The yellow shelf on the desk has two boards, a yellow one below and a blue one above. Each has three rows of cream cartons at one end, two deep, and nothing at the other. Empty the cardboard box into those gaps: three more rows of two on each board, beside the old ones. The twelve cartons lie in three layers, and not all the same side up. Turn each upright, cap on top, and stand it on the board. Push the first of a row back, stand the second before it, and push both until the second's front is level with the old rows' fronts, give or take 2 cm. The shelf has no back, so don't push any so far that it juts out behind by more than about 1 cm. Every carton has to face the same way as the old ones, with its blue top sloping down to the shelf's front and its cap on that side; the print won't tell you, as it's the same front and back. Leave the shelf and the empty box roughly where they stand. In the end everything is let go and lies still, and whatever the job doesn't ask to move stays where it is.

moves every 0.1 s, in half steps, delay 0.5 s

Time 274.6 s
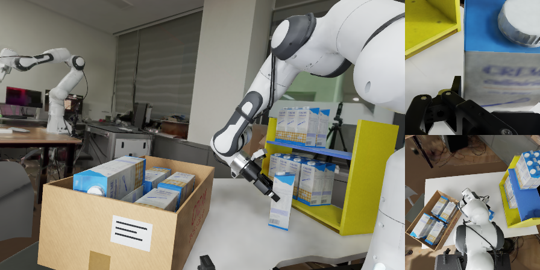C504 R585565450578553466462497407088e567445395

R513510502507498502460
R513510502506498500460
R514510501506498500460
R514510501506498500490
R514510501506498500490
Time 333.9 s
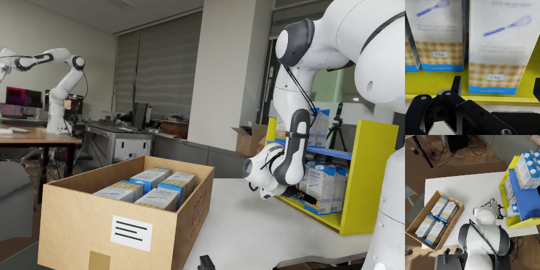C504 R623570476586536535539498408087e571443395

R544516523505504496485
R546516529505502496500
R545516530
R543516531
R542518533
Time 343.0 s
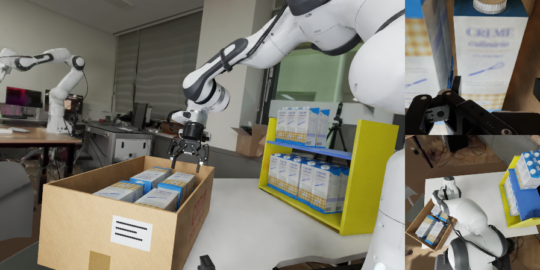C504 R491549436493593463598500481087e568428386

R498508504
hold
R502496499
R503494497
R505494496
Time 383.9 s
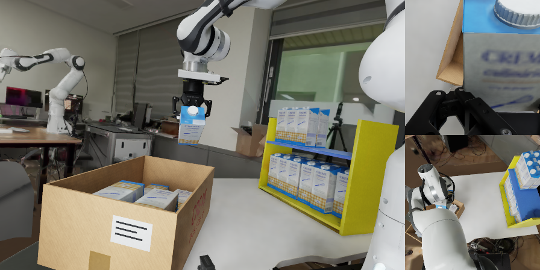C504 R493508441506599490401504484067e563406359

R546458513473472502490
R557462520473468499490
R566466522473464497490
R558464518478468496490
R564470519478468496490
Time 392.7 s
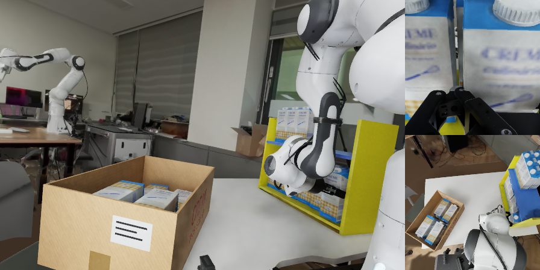C504 R643555460591527532534498406067e581429388

R495540512501494504520
R494542508501494504520
R494542508501494504520
R491544508501494504514
R491550502501496507505
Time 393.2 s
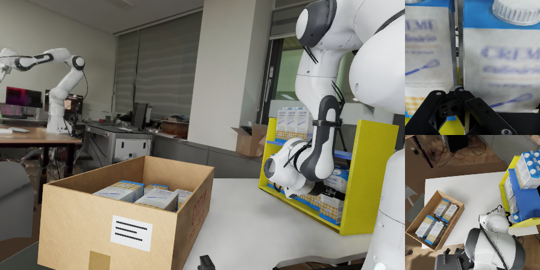C504 R644557461591527532534497406067e581431390

R493554495499496508500
R490556495499496508500
R490556495499496508500
R492552497499496508500
R496542498498498507500
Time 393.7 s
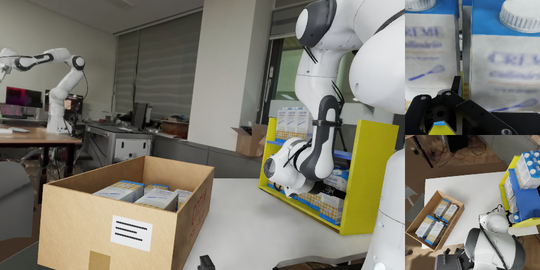C504 R644556462591525533535497406088e581431390

R500528500
R503518500
R503510500
R503504500
hold
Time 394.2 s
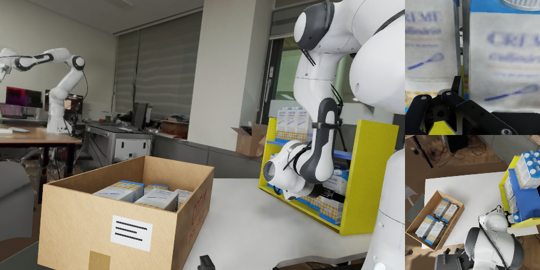C504 R643560462590526535536498407087e581433391

hold
hold
hold
R482506489
R467512481
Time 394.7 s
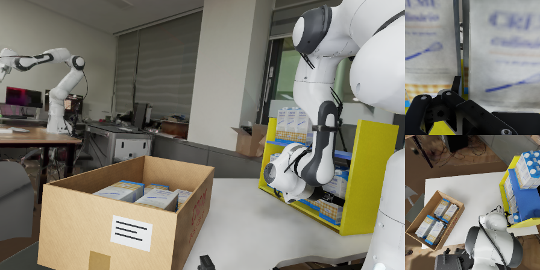C504 R643562462590528535537498407087e580435392

R441516469
R421516460
R433508465
R440504470494500500500
R450504472487502500500
R466512476486504502460
R477518483486502502460
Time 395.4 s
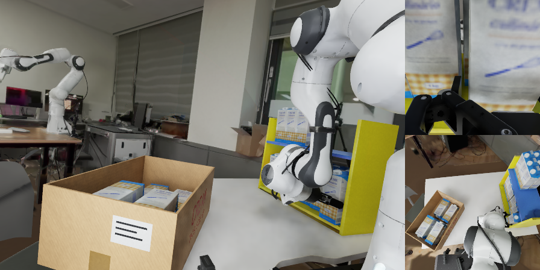C504 R639565460589529535537498407087e579435392

R494522490487502500460
R505530496492502499465
R514526504492502499475
R522522513494502500485
R528512518
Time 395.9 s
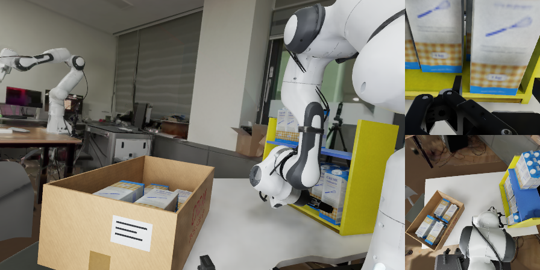C504 R628569456588533534537496407080e574436392

R533506519
R534504521493500501500
R532502522493498501500
R531502521494498500500
R535500522
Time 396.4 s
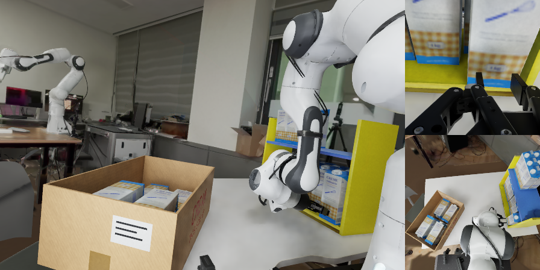C504 R629573456589533533537494407039e575439394

R544500526
R553502531
R560502533
R564502534
R566502533
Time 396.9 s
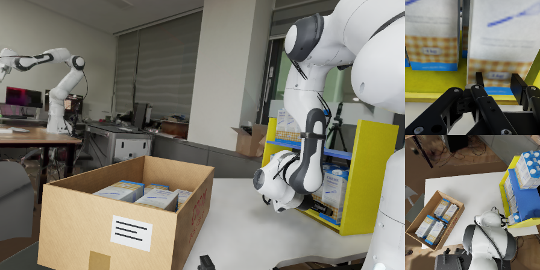C504 R634574457589534531535494407039e577440394

R567500532
R565500529
R555500524
R551500522
R550500521
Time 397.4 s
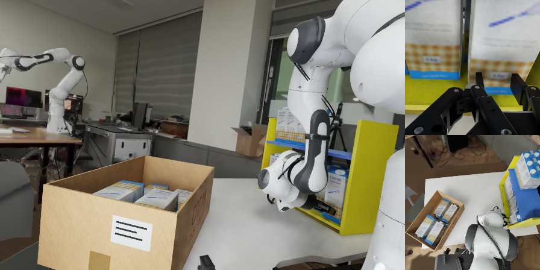C504 R638574461588534532536494407040e579441395

R550500521
R554500522
R555500524
R552500521
R547498518
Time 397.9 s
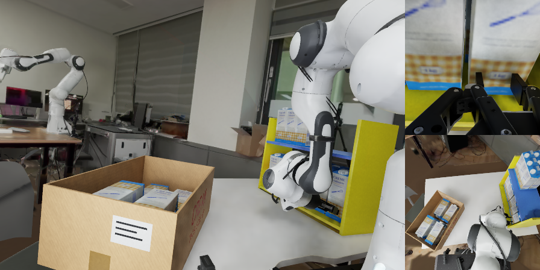C504 R643574463588534532536494407040e581442395

R541498514e515508503
R537498513
R536498511
R533498511
R533498511
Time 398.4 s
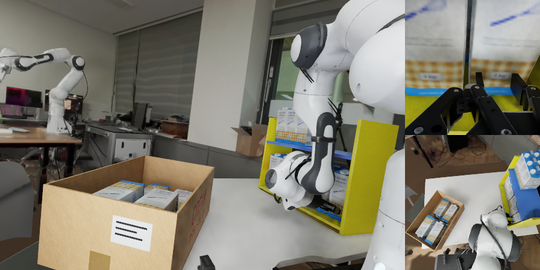C504 R646574465588534532536494407040e582443396

R533498511
R533498511
R514492504
R495488497
R468482485
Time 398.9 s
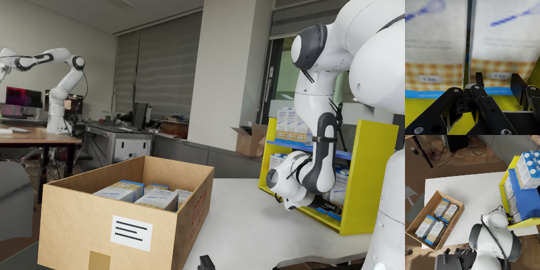C504 R646574465588535532536494407040e582443396

R442474473
R432470467
R418458460497498497500
R414450455497498500500
R411444450
R431448454
R431446451497498503500
R430446450495494507500
R423442445494490511500
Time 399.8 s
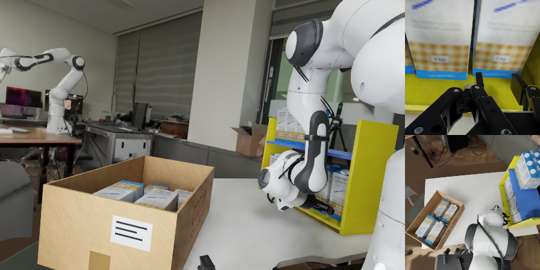C504 R636574463587535533538493408040e578441395

R436446450495492510500
R431446448493490514540
R426446448492488515540
R418444444490486519540
R433448453492488515536
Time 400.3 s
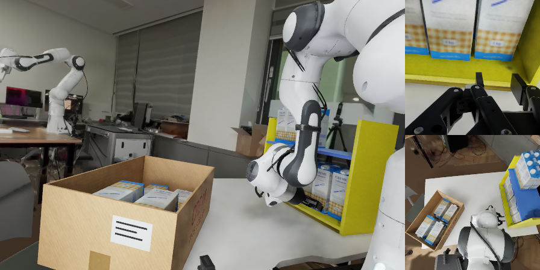C504 R622570457585539535541493409040e573434391

R431446451489486515526
R430446450486484515517
R420444445485482516507
R435446453488486510500
R434444451488484510500
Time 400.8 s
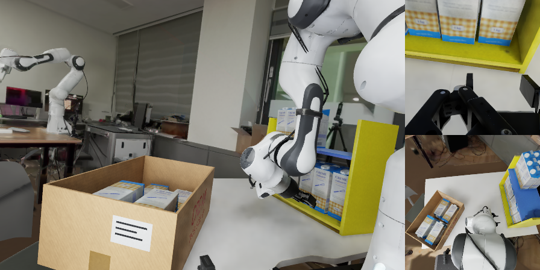C504 R609565451578548540548494412066e572424383

R431446451486482512500
R422446446486480515500
R439450455488484510500
R438446453488484510500
R434448451487482509500
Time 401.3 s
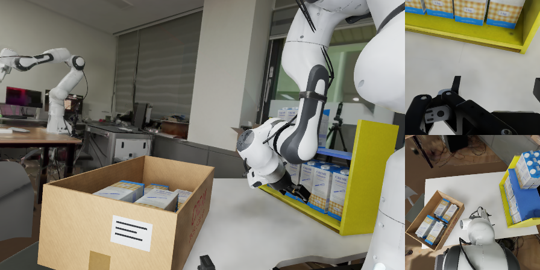C504 R595560445569558543555495417087e572414374

R424446446486480512500
R439450455488482508500
R439450455488482508500
R437452451487480509500
R429452448485478510500
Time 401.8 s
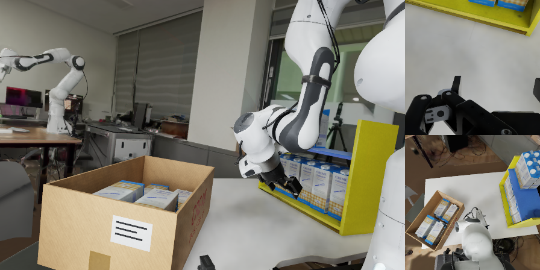C504 R582556439559568544563496422087e572407365

R442454455488482508500
R442454455490482506500
R438454450487480506500
R430454447485478507500
R445458455488480505500
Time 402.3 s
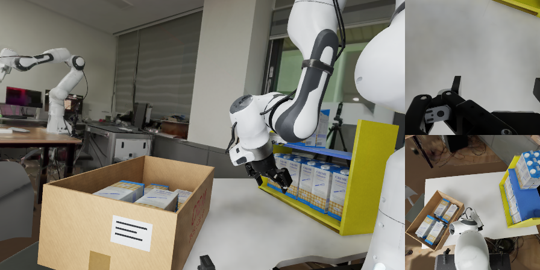C504 R568552432548576544570497429087e572402356

R445460455488480505500
R443462452487480506500
R433462447484478509500
R448464455488480505500
R447464454488478505500
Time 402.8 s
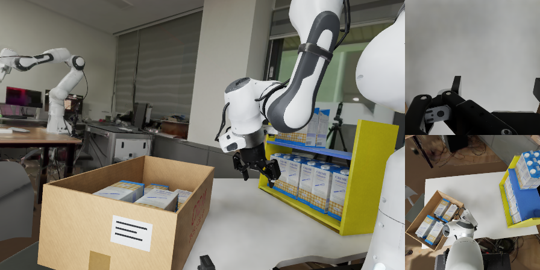C504 R554547426537584541577497436087e571399347

R444466451485478505500
R434468446484476506500
R449472454487480503500
R447472454487478503500
R444474451485478505500
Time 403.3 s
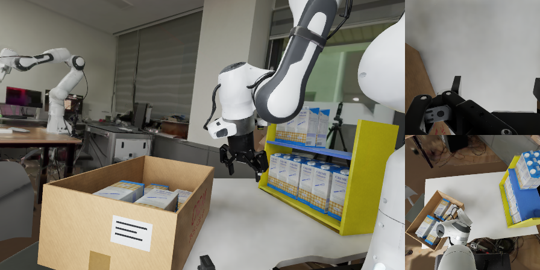C504 R540543420526589536583498444087e571397339

R433474447481476506500
R448476455485478505500
R443478459487478503500
R439478457484476503500
R428478451481476503500
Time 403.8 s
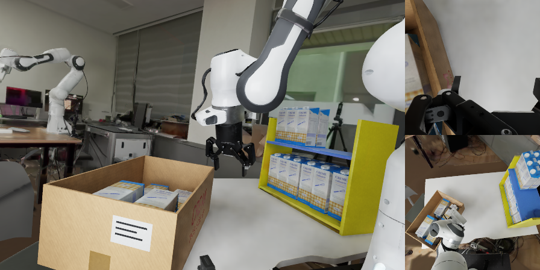C504 R527539413517594529588499452087e570396334

R443482459484478500500
R442486455483478499500
R438490453480478499500
R429494448476476500500
R439498455477478498500
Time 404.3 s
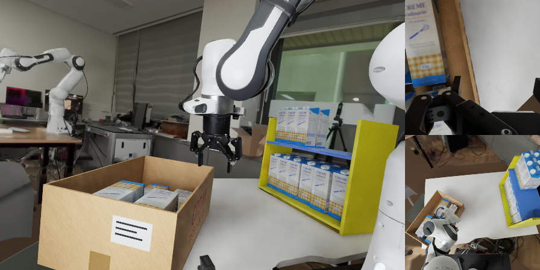C504 R513536406508597521592501461087e570395331

R437502454477478498500
R431506451475476498500
R422508446473474499500
R434508454476478497500
R439528455477478498500
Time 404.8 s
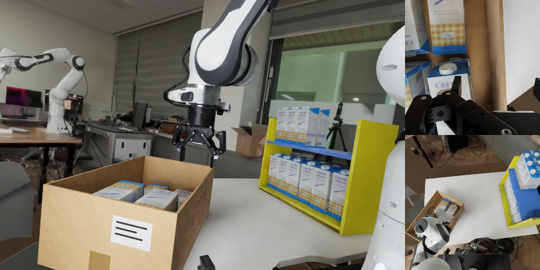C504 R500533399501599513596503471087e568396331

R442548455477478498500
R447560454477478498500
R459548462482484497500
R472550471485488497500
R485546479490490498500
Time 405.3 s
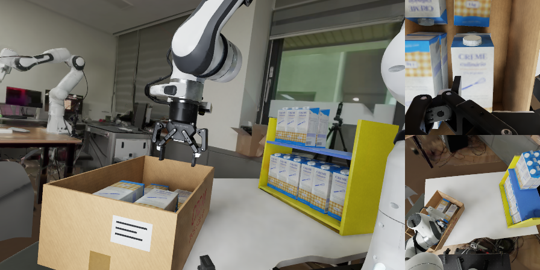C504 R487534393498600503598502481087e563397335

R491544484493490498500
R494542487494490500500
R495536488497490500500
R496530490499490498500
R498526491499490498500
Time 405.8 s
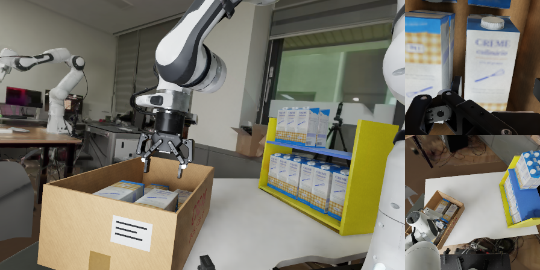C504 R480542388499600494599500487087e557401344

R499522493499490498500
R499522493499492498500
R500522494499492498500e485508505
R500516494500492497500e487506500
R500510494502492499500
